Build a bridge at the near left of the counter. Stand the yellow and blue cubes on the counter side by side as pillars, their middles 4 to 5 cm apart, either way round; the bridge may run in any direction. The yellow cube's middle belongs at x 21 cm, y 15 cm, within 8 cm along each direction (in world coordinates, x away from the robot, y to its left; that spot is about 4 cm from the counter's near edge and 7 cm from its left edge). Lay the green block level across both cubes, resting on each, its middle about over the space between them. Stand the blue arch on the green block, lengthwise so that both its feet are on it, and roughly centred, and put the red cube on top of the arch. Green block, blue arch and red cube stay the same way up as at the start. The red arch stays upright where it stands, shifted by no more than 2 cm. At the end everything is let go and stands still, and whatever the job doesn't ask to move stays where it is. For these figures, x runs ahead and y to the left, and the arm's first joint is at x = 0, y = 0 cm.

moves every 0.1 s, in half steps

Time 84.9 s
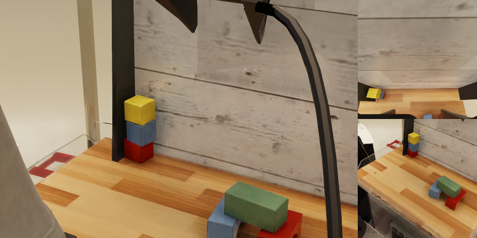C525 R515546398535570562586501450074

R496506501500494500468
R491510503500490500468
R485522506502482500483
R477534506504474503500
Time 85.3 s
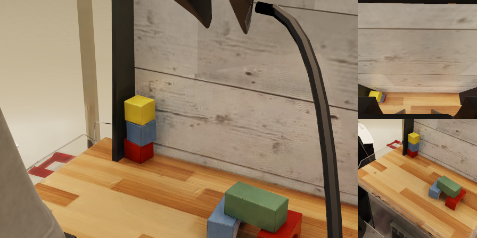C525 R515545400535566566588501453043

R469554503501466506500
R463568502499462508500
R463574502501460508500
R459576503503456507500
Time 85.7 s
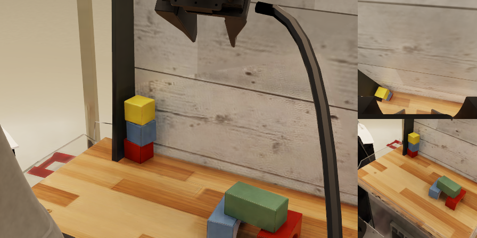C525 R512550403523563574595503468042

R457578503505454507500
R455580505507452505500
R453582504507450505500
R451584502507450505500
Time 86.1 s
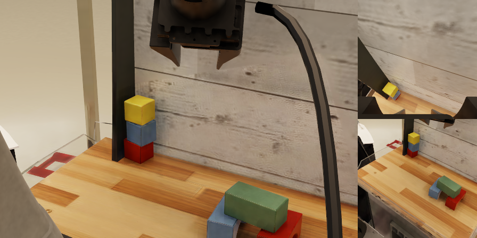C525 R508558406506556583599504490042

R451586502510450504500
R451594502507450505500
R451602500505452507500
R451604500505454507500
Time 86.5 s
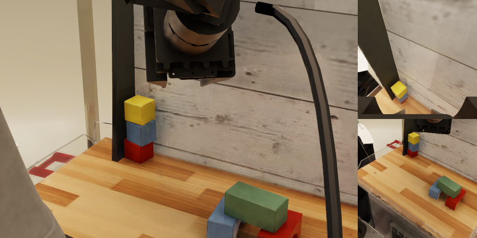C525 R504566410488547588599501513042

R454600498505458507500
R454596496505460509500
R454592494503464509500
R457588493502468511500
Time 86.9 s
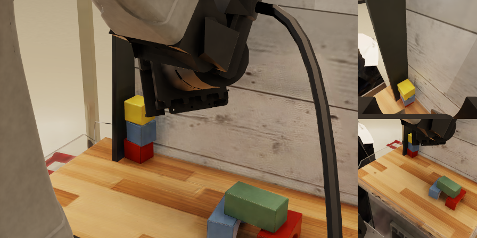C525 R500575414473539588595497531042

R464572488498476510500
R464566486496480512500
R465560488496482510500
R465562488494484509500
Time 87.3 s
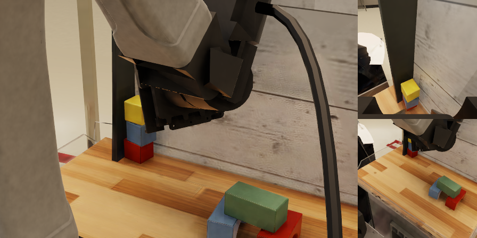C525 R498579416465535587592496538042

R468564485492486511500
R470560485492488509500
R470558485492488509500
R468554483492490509500
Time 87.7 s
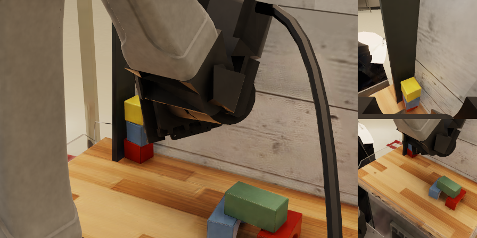C525 R498583418462533586591496542042

R468554483490490511500
R468554485490490511500
R470550483490492511500
R473542481490494509500
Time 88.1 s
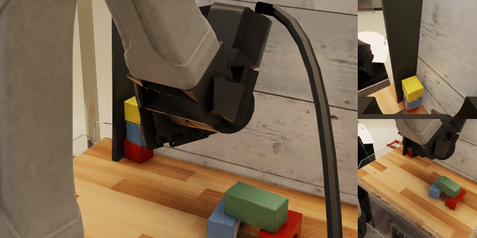C525 R497585419460532586590496544042

R475538480490494509500
R475538478490496509500
R475538478490496509500
R475540478488496510500
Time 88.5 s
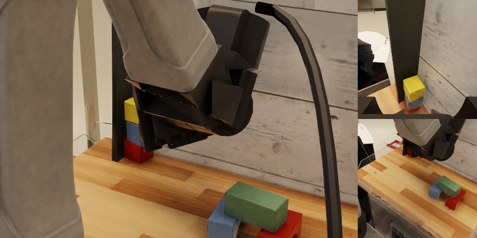C525 R496586418459532585590497544042

R479534480488496508500
R488520490493498505500
R493510493
R496506497
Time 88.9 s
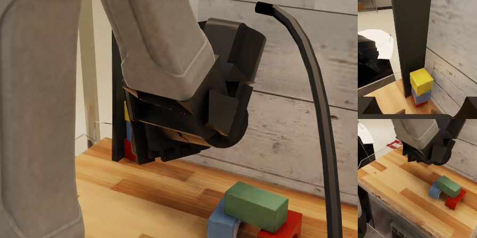C525 R494589416457534584589501545042

hold
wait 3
R500504502
R499510504500500502500
R498516510501500504500
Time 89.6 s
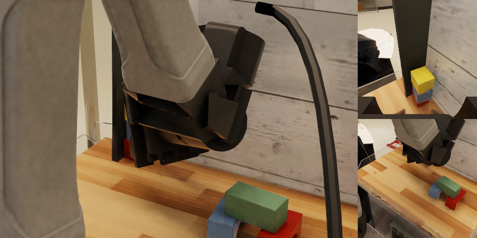C525 R494591416457534583589501546042

R498516514
R496516513503500507500
R493514515503500507500
R493514515503500507500
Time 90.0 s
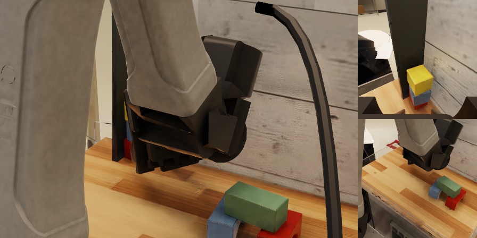C525 R493594419456532584589501546042

R491514515503500507500
R491510515505500507500
R491508515505500507500
R492506509503500507500
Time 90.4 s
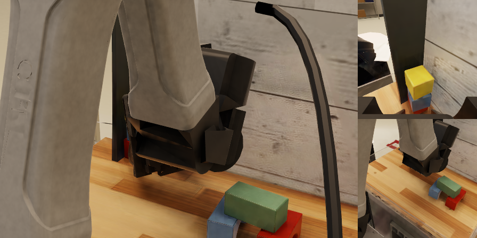C525 R492596422455528585589502546042

R493506507
R492502509503500505500
R492502511506500503500
R494502511506500503500
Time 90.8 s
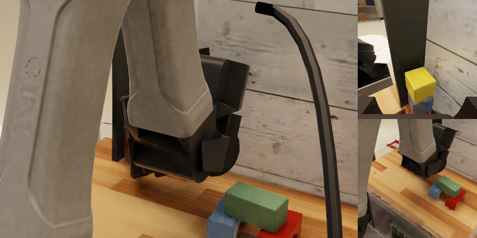C525 R491596423454525586588501547042

R494502509506500503500
R496500510506500503500
R497500506
hold
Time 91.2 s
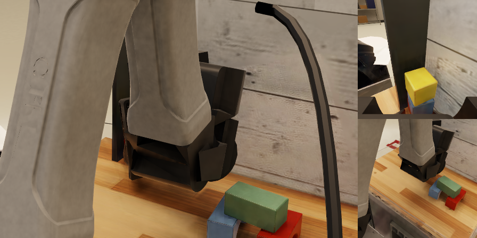C525 R490597425454523586588501547042

hold
R500496502
R500496502
hold
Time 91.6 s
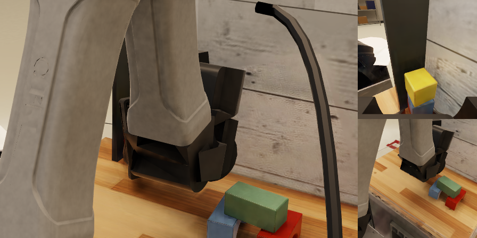C525 R490597425454522586588501547042

hold
hold
R500498500500500500495
R500500500500500500495
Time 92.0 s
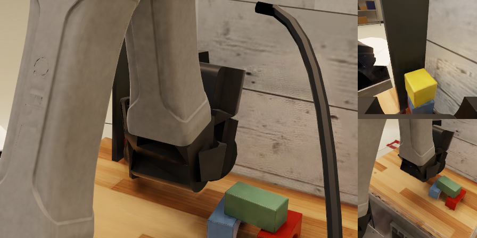C525 R490597425454522586588501547037

R500500500500500500494
hold
R500500500500500500495
hold
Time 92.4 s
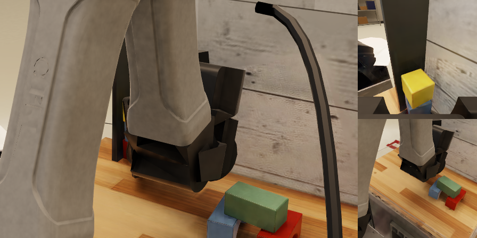C525 R490597425454522586588501547032

R500500500500500500494
R500500500500500500495
R500500500500500500490
R500500500500500500490
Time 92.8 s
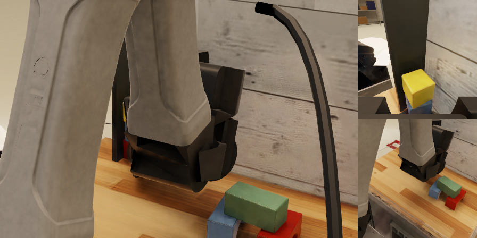C525 R490597425454522586588501547030

R500500500500500500491
hold
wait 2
R502500498500502500490
R505500497500504502490
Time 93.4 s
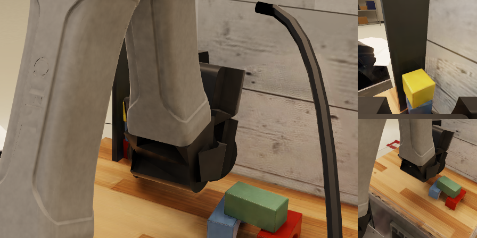C525 R490597425454522586588501547029

R510500491500510502490
R516502488500516502490
R523502486499520504490
R531500483501522504504
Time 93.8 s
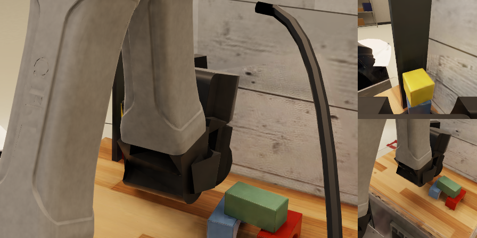C525 R490596423458520588590501543028

R529500483502524502500
R526504480500524502500
R520506479498524502500
R519504481500522502500
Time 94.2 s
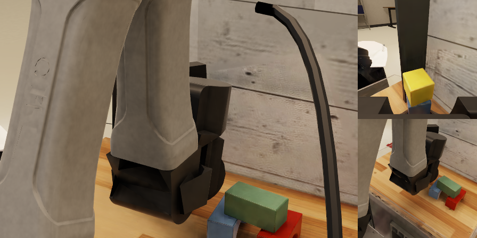C525 R490597419464518592593502536028

R517500485500522500500
R512500486500520500500
R515500492500516500500
R513500492500514500500
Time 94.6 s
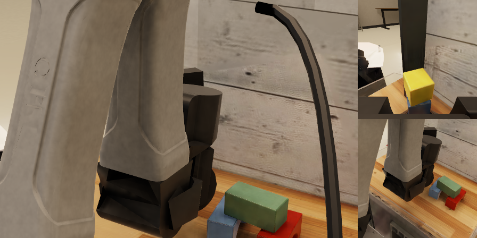C525 R491597416470518594595502530028

R510500491500514500500
R510500491500514498500
R509500493500514498500
R507498495500510498500
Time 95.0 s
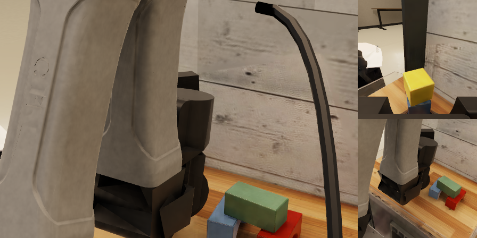C525 R490597414474517595596501527028

R503498496500504500500
R504498499
R504498501
R506498501
R506498501
R506498501
R506498501
R506498501
R506498501
R504498501
R504496501
R504496501
R504496501
R504498501
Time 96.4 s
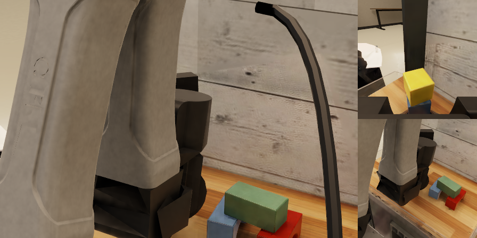C525 R490597414474517595597502526028

R502496500500502498540
R502498500500502498540
R502496502502500498529
R500494502502498498507
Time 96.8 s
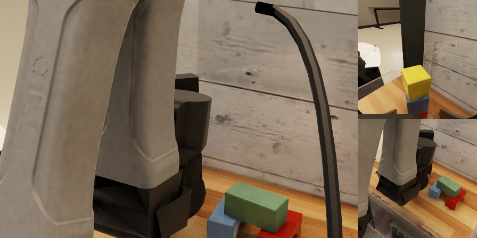C525 R491597413476518595597502524069

R500494502
R500494502
R500496502
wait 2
R501470506509498497500
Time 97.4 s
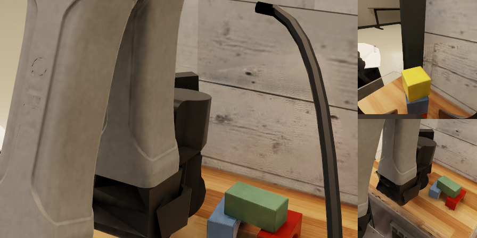C525 R491596413476518595597501524067

R504442513513498492500
R511428498514492486500
R515428480511488482500
R526428476506482475500
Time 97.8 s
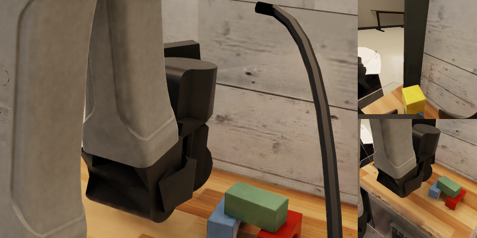C525 R493586412475516595596496526067

R534426479505480468500
R532424489504476466500
R529422495502476466500
R519426497495474467500
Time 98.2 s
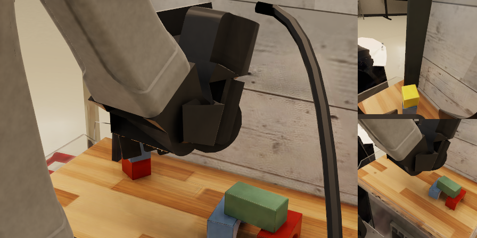C525 R496579407467528590593493536067

R515424505495472467500
R516440515488472472482
R517460519482474477482
R513462520477476482494
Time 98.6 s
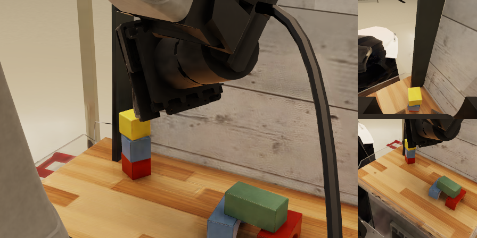C525 R496571405458544579587496549046

R509462520472476485507
R508466528482482485500
R510472538495486483500
R506502527495494491500
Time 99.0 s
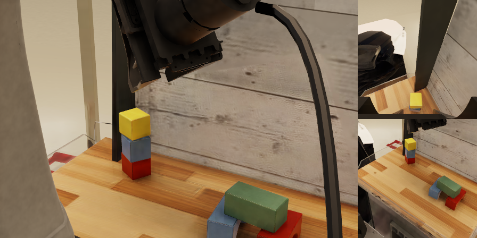C525 R495564408452553570582497558048

R500526514492498497500
R499536508492502501500
R497536506491502503500
R492544499487502506500
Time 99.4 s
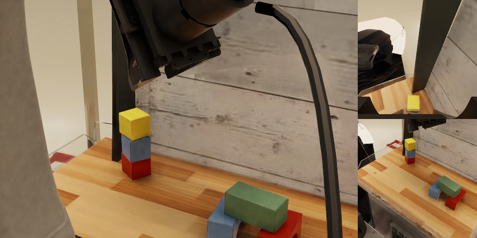C525 R495564410453554570581495558048

R492546497487502508500
R489542502490500509500
R487538506492500509500
R485534506492498509500
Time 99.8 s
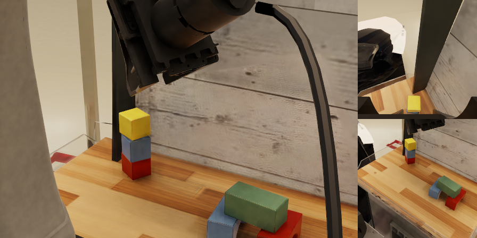C525 R494566410453554570581495559048

R486532502492498509500
R490530500492500509500
R490528498492500509500
R490528498490500509500
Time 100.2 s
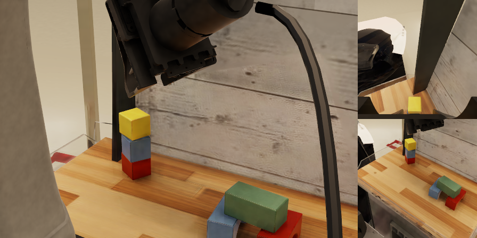C525 R494567411452553570581496559048

R490528498490498509500
R492522499493498507500
R494514497
R494504497
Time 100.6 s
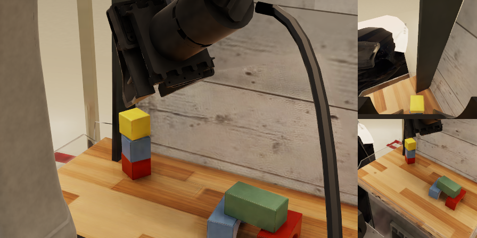C525 R493570410451555568581500559048

hold
hold
hold
hold
R497514504498502500500
